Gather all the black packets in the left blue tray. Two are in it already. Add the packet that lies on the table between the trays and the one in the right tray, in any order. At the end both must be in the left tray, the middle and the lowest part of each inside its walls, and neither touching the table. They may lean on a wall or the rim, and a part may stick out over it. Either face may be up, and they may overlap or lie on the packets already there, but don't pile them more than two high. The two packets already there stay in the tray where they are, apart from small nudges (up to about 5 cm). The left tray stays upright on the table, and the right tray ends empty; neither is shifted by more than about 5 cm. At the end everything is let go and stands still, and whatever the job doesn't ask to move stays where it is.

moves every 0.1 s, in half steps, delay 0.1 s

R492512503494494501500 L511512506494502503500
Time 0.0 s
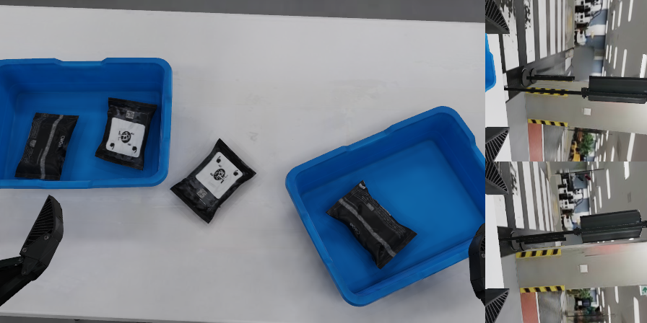C567 R589655303509498600599508491106e555634161 L440648311531505595595494470106e430632166

R485522506488490500500 L524524511487506506500
R475538510479482497500e583478490 L543534520479510509500e421504528
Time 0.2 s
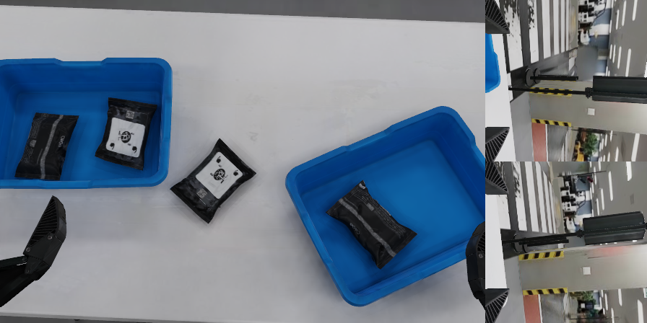C567 R587656304507501600599509493106e557634161 L441650312531509595595494469106e428632166

R470550513473476496500e612472493 L554544526474514514500e400510547
R456558515471470496500 L567552526472518516500
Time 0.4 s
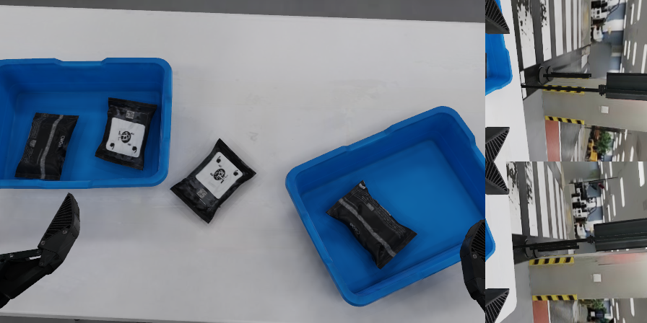C567 R585661305500509600600507499106e565632161 L445655314534519592594495467106e421633170

R456558515471472496500 L565550531472516516500
R460556516471474492495e587488529 L568550532470516519500
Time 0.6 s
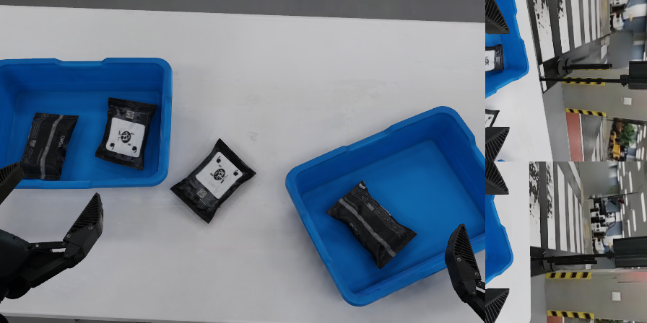C567 R580668306490520597599507509106e575630162 L451662316537532587592497462106e414637177

R462552518471472492495e589490539 L568546534472516518500e466552626
R456556517470470490494 L568546534472516518500e484550638
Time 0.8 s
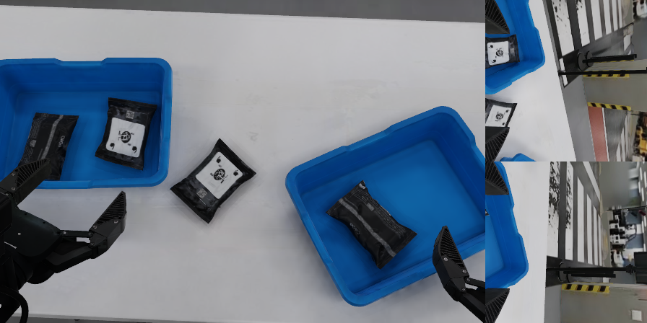C567 R577674308482531593598506518104e584629165 L458669319539545580590498457106e410642188

R460554516472474490500 L564554535473516520500
R458552516474474490500 L566552537473514520500
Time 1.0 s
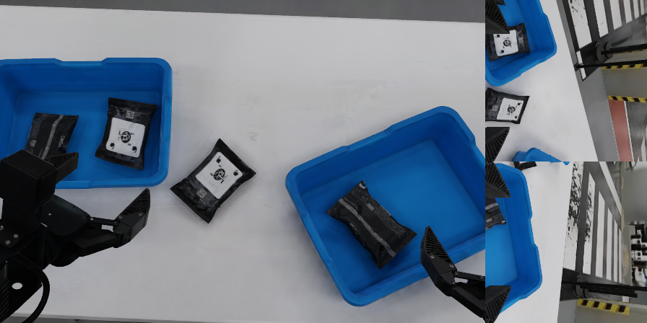C567 R573680309474542587596504527101e591629170 L464675322540556573588499452106e409647202

R458554516474472488500 L566554537473514522500
R462556516476474485500 L568550536473514522500
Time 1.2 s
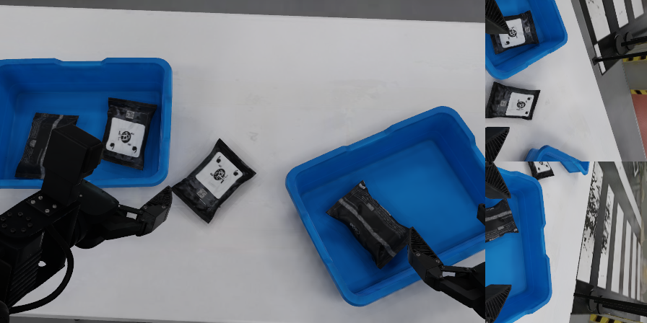C567 R569686310468552579593504535099e597630177 L470681325538567564586501448106e412651217

R464556517476474485500 L566556535473514522500
R466556515478476485495 L562554533475514522500
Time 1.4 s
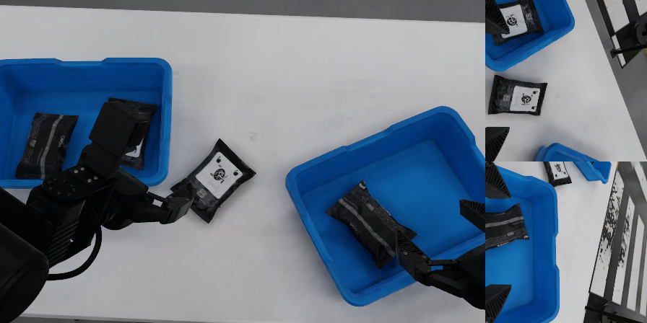C567 R565692312464560571590503544099e603630185 L477687328535576555583502444106e417652232

R470554515479476483500 L555558528475512524500
R469558511477476483500 L537564533472510530500e516436649
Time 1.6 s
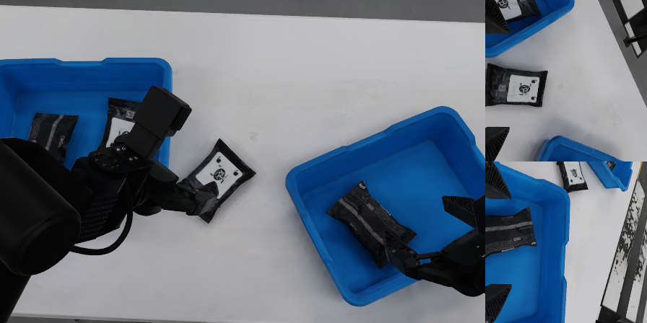C567 R562698313462568563586501551098e606631194 L484693330532582546580502440106e420649245

R474554514479478483500 L537562533474510530500e542434635
R484546513486482486500 L529558530478510526500
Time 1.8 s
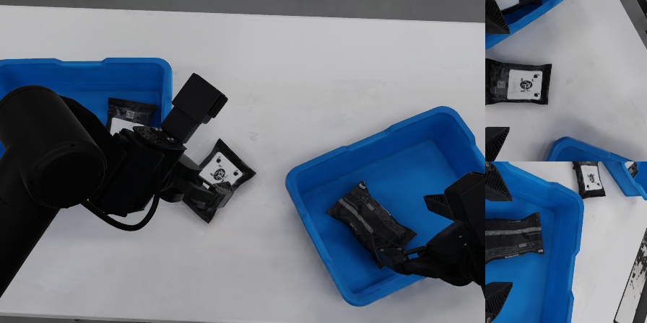C567 R559704314461575553581501558095e608632203 L488699333525590537577504437106e422643259

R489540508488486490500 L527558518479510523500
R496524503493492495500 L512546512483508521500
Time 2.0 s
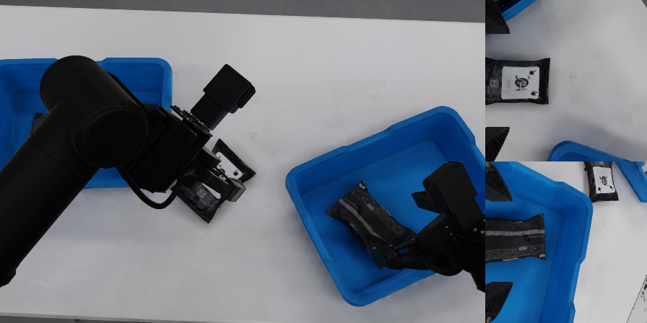C567 R557708315462579547578500563095e609633210 L491706335518594528574505433106e428637269

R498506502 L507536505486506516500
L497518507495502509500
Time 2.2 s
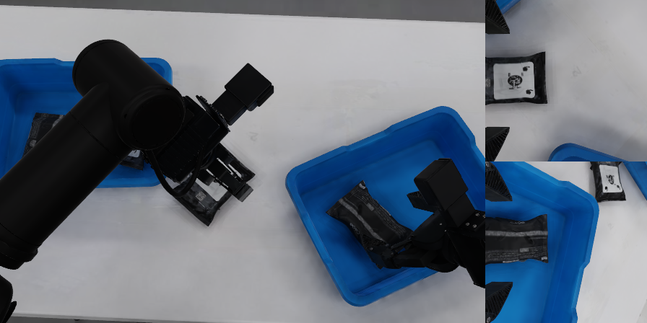C567 R557710315462581545576500564095e609633212 L493710336513597522572506431106e434634274

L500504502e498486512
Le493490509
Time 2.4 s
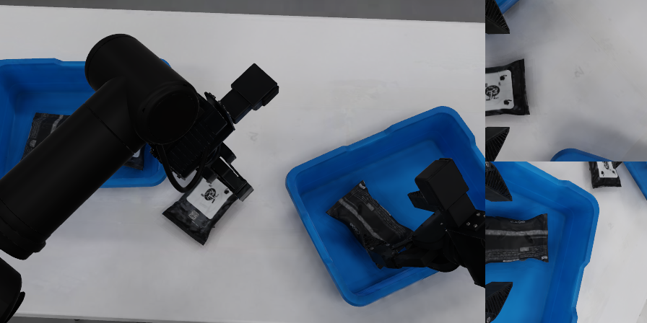C567 R557710316462581545576500565095e609633212 L493711336511597521571507430106e436632276

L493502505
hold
